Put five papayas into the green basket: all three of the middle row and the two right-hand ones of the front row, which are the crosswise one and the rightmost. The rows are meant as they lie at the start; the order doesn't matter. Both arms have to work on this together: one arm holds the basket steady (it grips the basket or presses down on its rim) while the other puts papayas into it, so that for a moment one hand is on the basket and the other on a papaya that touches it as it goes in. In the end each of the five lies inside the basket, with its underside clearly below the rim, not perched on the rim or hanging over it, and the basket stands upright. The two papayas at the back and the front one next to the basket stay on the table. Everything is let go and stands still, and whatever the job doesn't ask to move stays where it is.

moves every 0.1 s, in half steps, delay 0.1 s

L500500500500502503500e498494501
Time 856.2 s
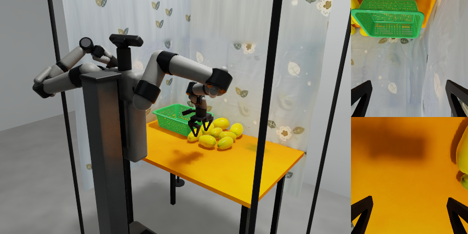C520 R532643582502600501563498578089e540556505 L431574631549564559423500564089e349576564

R504500499 L502500499501504510500e496478508
R506500498 L502498499504508520500e494456515
R504500499 L503498500507512528500e494434521
R503500497 L506494498508518535500e498416525
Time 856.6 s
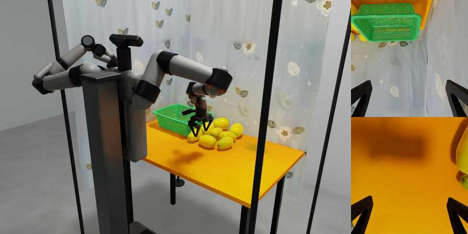C520 R532643582502600501563498578089e540556505 L431573632545567559426492566090e349569566

R503500497 L507494496506520542500e504400533
L512492495507522546500e514388538
L516490497508524550500e525384539
L520494493507524552500e538384539
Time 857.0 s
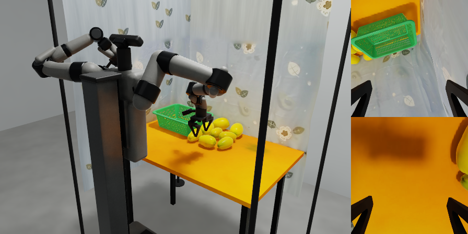C520 R532643582502600501563498578089e540556505 L433570631533574558441468574090e350550572

L524496491505524550500e549390537
L525498487504524549500e555400532
L525498487506520545500e560410525
L525498487505518540500e560424523
